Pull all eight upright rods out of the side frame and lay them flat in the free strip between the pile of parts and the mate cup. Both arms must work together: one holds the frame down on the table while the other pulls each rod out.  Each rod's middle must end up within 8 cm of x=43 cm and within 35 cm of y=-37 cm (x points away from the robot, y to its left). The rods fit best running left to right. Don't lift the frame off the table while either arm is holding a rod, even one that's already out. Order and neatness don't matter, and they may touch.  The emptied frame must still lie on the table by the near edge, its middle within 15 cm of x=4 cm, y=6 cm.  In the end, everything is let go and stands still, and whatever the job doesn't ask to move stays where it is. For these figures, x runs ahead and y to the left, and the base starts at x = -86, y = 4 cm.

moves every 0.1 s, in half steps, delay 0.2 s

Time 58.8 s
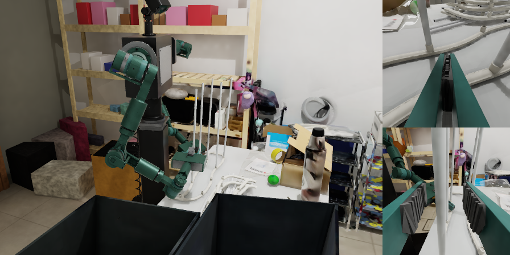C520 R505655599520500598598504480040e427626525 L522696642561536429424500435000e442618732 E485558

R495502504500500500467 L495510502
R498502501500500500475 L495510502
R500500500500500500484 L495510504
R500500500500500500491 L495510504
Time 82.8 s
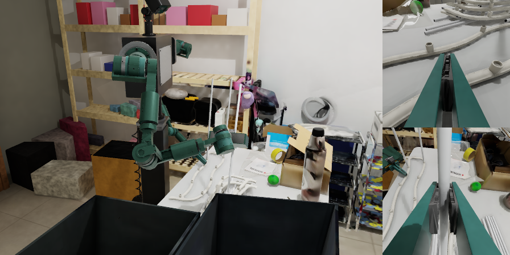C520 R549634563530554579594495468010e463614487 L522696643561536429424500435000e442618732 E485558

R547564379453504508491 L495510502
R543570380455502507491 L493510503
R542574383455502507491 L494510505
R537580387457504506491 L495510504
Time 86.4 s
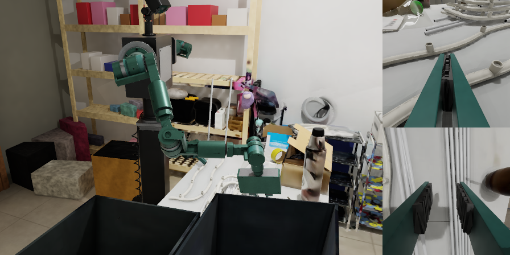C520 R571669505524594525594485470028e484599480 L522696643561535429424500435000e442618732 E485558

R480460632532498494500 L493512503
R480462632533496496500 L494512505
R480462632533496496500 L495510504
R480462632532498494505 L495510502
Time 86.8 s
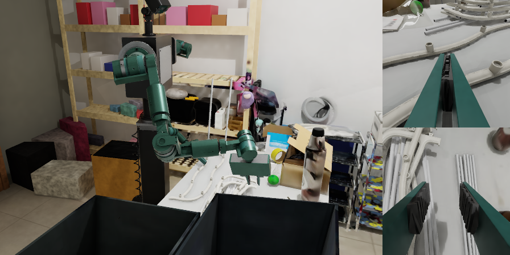C520 R566660532526584547594489468033e479605483 L522696643561535429424500435000e442618732 E485558

R479464634532498494505 L495512502
R479468634533498496500 L495510504
R481468635533498496500 L495510504
R480470636533498496500 L493510503
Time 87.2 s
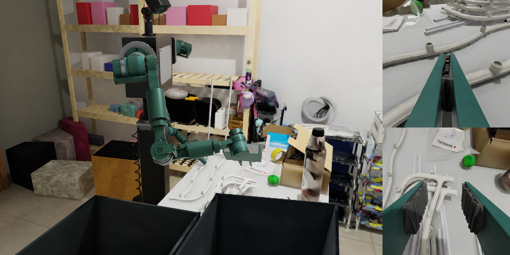C520 R563653556528572564594492468038e476612491 L522696643561535429424500435000e442618732 E485558

R480472636533498496500 L493510503
R480476636532496494500 L495510504
R480478636532498494500e472536600 L495510504
R478482637533498496500e471530607 L495512502
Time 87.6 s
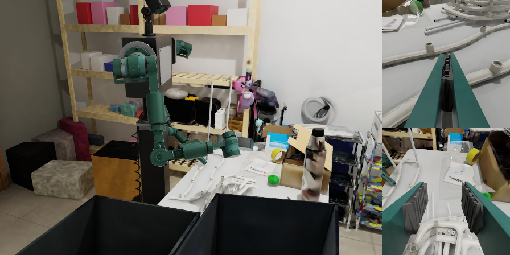C520 R559645588529550581595497468038e471621509 L522696643561536429424500435000e442618732 E485558

R479482639533498496500 L495510502
R479482639533498496500 L494510505
R478482637531498497500 L494510505
R481482633531498497500 L495510502
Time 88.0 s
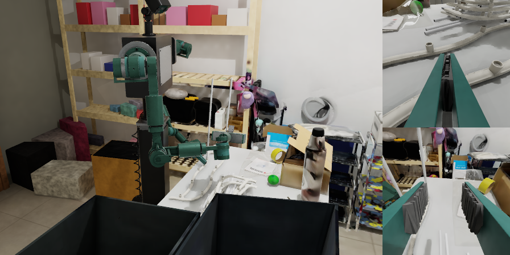C520 R555642614529531590595499469038e466627527 L522696643561535429424500435000e442618732 E485558

R484482632531498497500 L495512502
R495484621526498499500 L494512505
R502484608520498500500 L495510504
R509488594514498498500 L495510502
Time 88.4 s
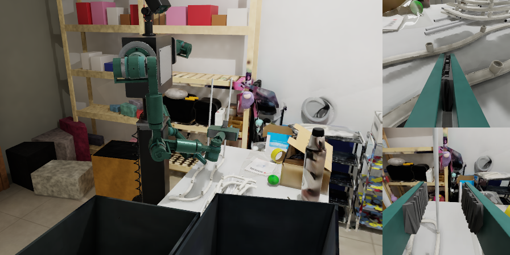C520 R551639642528509596596503471038e463626549 L522696643561535429424500435000e442618732 E485558

R516490585511500500500 L493510503
R517492567507500501500 L495510502
R514494555506500499500e538480522 L495512504
R510496528e525490502 L494512505
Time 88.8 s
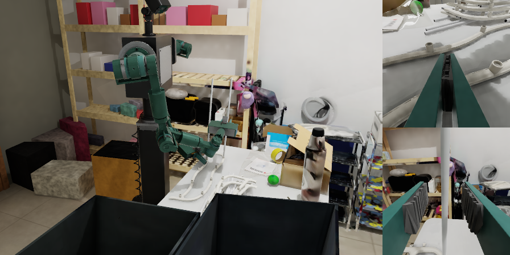C520 R552637664527498596596506473038e470620565 L522696643561535429424500435000e442618732 E485558

R503498507 L495510502
L495510502
L495510504
L494510505
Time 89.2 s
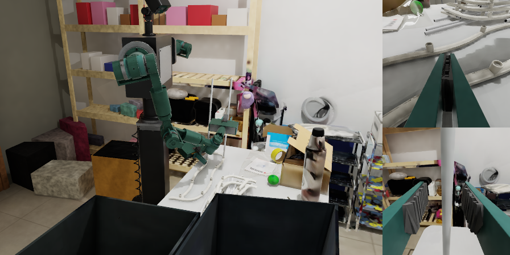C520 R554636670527495596596506473038e474618568 L522696643561535429424500434000e442618732 E485558

L493510503
L495512502
L495512504
R504500498500500500484 L494510505
R504502498500500500484 L495510502
R504502498500500500469 L495510502
R501500497500500500476e502504490 L494512505
R499500498500500500485e502504490 L495512504
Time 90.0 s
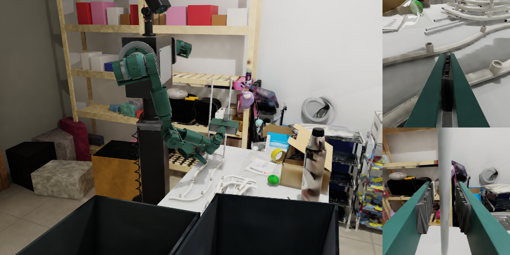C520 R554636670527495596596506473020e475618568 L522696643561535429424500435000e442618732 E485558

R500502500498500501491 L495510502
R500502500498500501491 L493510503
R500502500500500500491 L495510502
R501488497 L495510504
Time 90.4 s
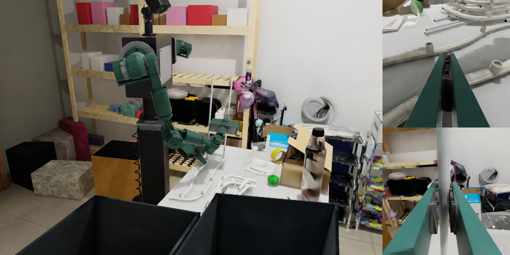C520 R555636670527495596596506473010e475618567 L522696643561535429424500434000e442618732 E485558

R501474497 L494510505
R501464497 L493510503
R503452497 L495512502
R503428497e505510467 L495512504
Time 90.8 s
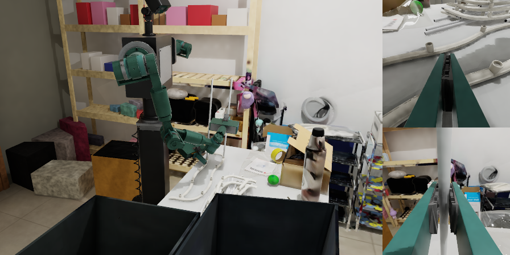C520 R554635669527498596596505473010e474619565 L522695642561535429424500435000e441618732 E485558

R502416495e513510459 L495510502
R504434494 L495510502
R503454497 L494510505
R501476497 L495510502
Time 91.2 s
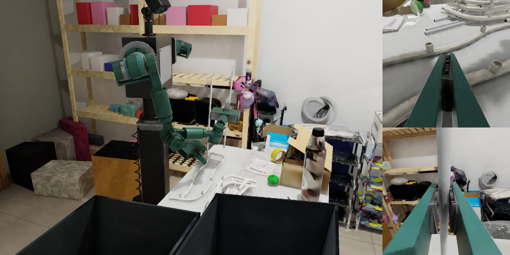C520 R555617669527495596596507473010e475620560 L522696643561535429424500434000e441618732 E485558

R501494497 L495510502
L494512505
L495512504
L495510502
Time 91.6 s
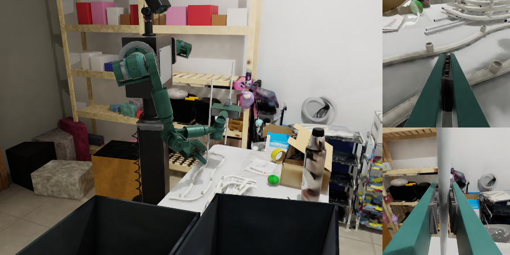C520 R556613668527495596596506473010e476620559 L522696643561536429424500434000e441618732 E485558

L495510502
L495510504
L495510502
R505498476 L493510503
R510496449 L495510504
R520496408498500501491 L495510504
R526492377496500502491 L493510503
R529496363494502501491 L495510502
R527496363491500500491 L495510502
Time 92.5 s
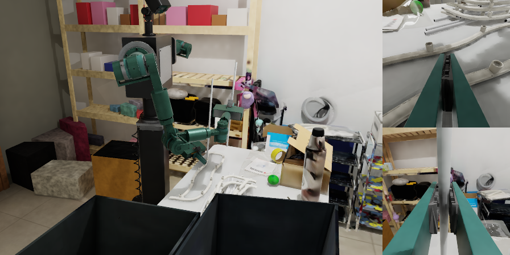C520 R559612655527496596596506474010e478622548 L522696643561536429424500434000e441618732 E485558

R528502361487500499491 L493512505
R527506359481502502491 L495512504
R524512358474502505491 L495510502
R523516359469502505491e520466393 L493510503
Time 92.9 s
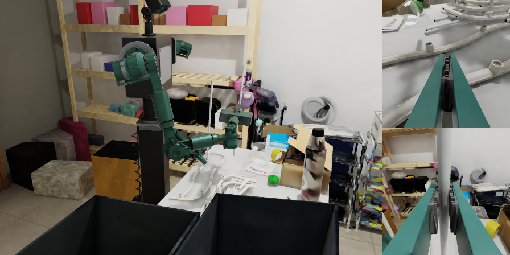C520 R564612625527504596596505473010e481621526 L522696643561536429424500434000e441618732 E485558

R521524359462502504491e520458397 L495510504
R519530360459502505491 L495510504
R516536359455502507491 L493512503
R515544362455502507491 L495510502
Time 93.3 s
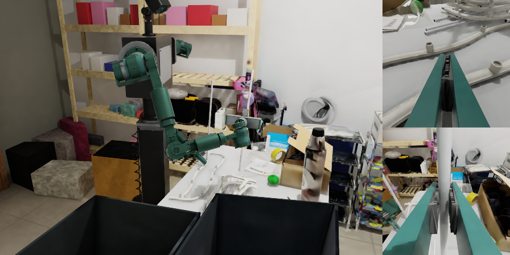C520 R568615600527524593596504471010e485615506 L522696643561536429424500434000e441618732 E485558

R514554365455502507491 L495510504
R511560368455504507491 L495510504
R509566371455504507491 L495510502
R507572372455502507491 L493512503
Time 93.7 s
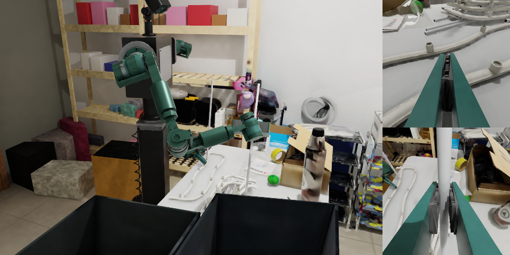C520 R572625568526557578595498469010e489601486 L522696643561536429424500434000e441618732 E485558

R505576378455502507491e504474479 L493510505
R504580380458502508491e503484488 L495510504
R502586385459502507491 L495512502
R499590389461502506491 L495510502
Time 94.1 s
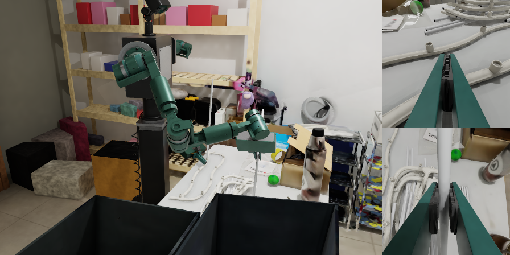C520 R573639544524579556595493469010e491593478 L522696643561536429424500434000e441618732 E485558

R498594392461502506491 L495510504
R496596392461502506491 L495510504
R498596396463502505491 L495510502
R497596399464502507491 L493510503
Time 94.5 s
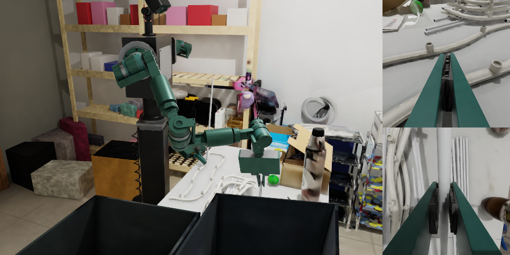C520 R573658520520593531595489470010e491591477 L522696643561535429424500434000e442618732 E485558

R499596419470502507491 L495510504
R504594435476502504491 L495512504
R506586460484502503491 L493512503
R509578476490500502491 L495510502
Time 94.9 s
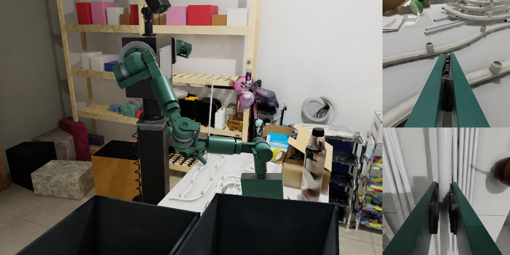C520 R573681497516599503595485472010e494593482 L522696643561536429424500434000e441618732 E485558

R509564491 L495510502
R509552496 L495510502
R504528500499500498514 L495510504
R501508502499502498511 L494510505
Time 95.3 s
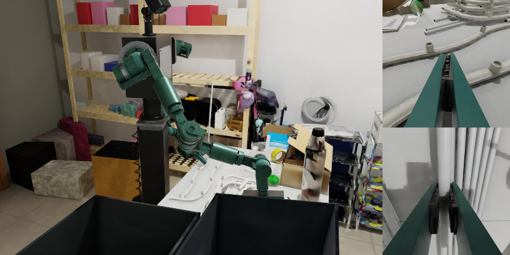C520 R574697492514599496595485474010e498597490 L522696643561535429424500434000e442618732 E485558

R500502500500500500506 L493510503
L495512502
L495512504
L493510505
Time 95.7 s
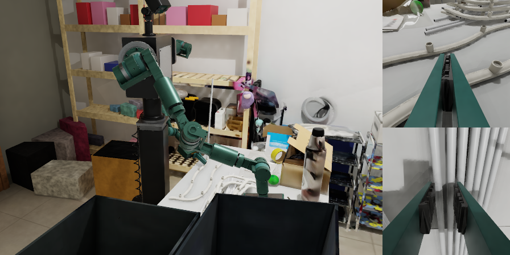C520 R575699492515599496595484474021e499598492 L522696643561536429424500434000e441618732 E485558

L495510502
L495510502
L493510505
L495512504
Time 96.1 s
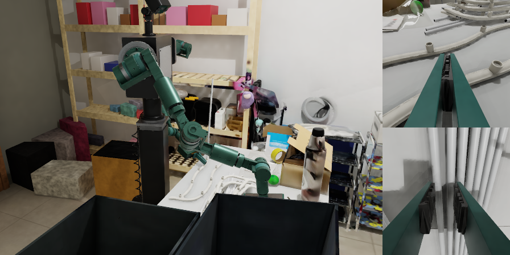C520 R575699492515599496595484474021e499598492 L522696643561536429424500434000e441618732 E485558

L495512502
L493510503
L495510504
L495510504
R494476501504500500500 L495510502
R489454505510500498500 L495510502
R482418513518500496500 L493510505
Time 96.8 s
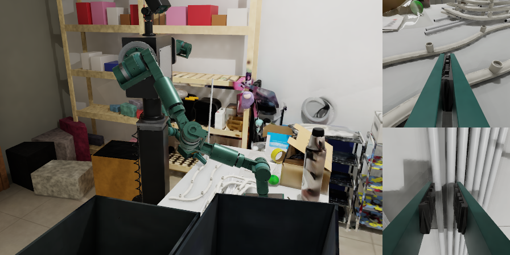C520 R575699492515599496595484474021e499598492 L522696643561535429424500434000e441618732 E485558

R470392522526500495500 L493512505
R465394548532500494507 L495512502
R457410576534500494507 L495510502
R457434600532498494506 L493510505
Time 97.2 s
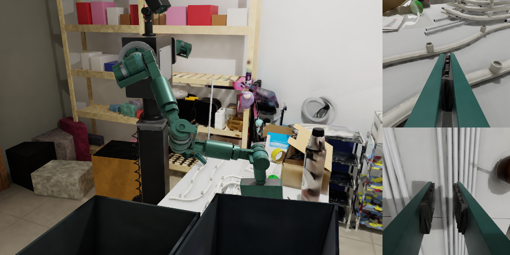C520 R572679498519597513595485471022e490594479 L522696643561536429424500434000e441618732 E485558

R455454616532498494500 L495512504
R458462622532498494500e456530500 L495512502
R458464622532498494500e458536510 L493510503
R457466624532500494506 L495508504
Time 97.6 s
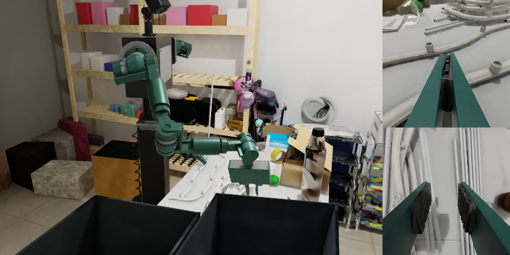C520 R564667517523591534594488469030e480593472 L522696643561535429424500434000e442618732 E485558

R457466624532500494506 L495510504
R457468626532498494505 L495510502
R457470626532498494500 L495510504
R457470626532500494500 L495512504
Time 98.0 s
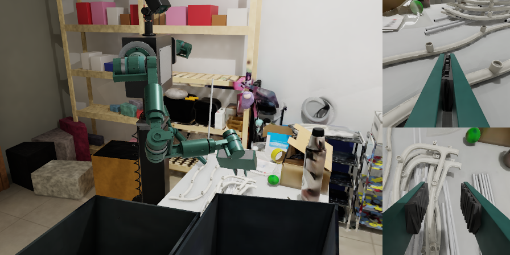C520 R555657546527578557594491467036e471601475 L522696643561536429424500434000e441618732 E485558

R458472628532500494500 L493512503
R456476629532498494500 L493510503
R456478629532498494500 L495510504
R456480629532500494500 L495510504
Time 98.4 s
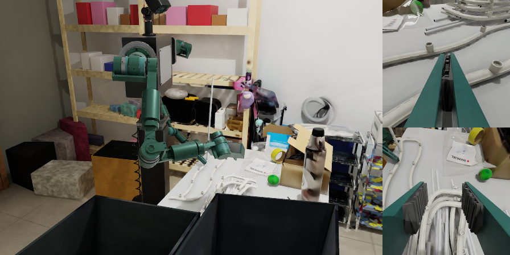C520 R546651573530561573594495466038e463611484 L522696643561535429424500434000e441618732 E485558

R457480631532500494500e448554595 L495510502
R457484631533500496500e448550604 L495510502
R457486631533500496500 L493510505
R457486631531500497500 L495510504
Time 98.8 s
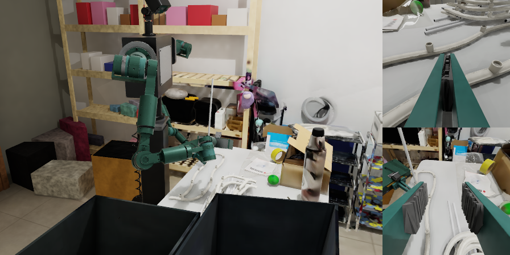C520 R537647601532540586594498466038e453622501 L522696643561536429424500434000e441618732 E485558

R457486631531500497500 L495510502
R460486627531500495500 L493512505
R466486625531500495500 L493512505
R481488616525500498500 L495510502
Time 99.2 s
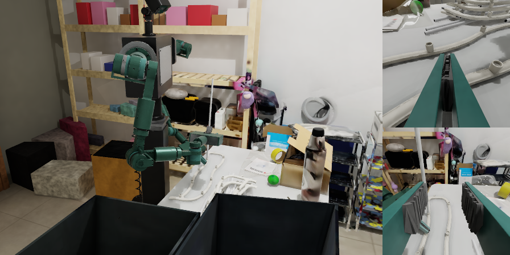C520 R529644628533518593594501467038e444628524 L522696643561536429424500434000e441618732 E485558

R494488605522500499500 L495512504
R506490592515498500500 L495510504
R513490584511498500500 L493510503
R517494567508500499500 L493510503
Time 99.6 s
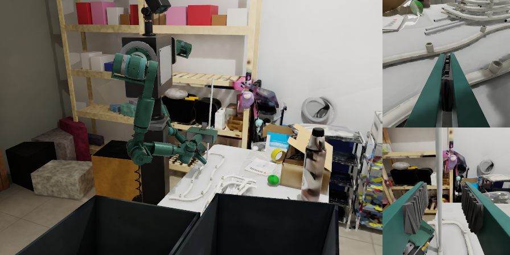C520 R525643649533503594594503467038e440628544 L522696643561535429424500434000e442618732 E485558

R517494554 L495510504
R511496526 L495510504
R503496507 L493510503
L495512502
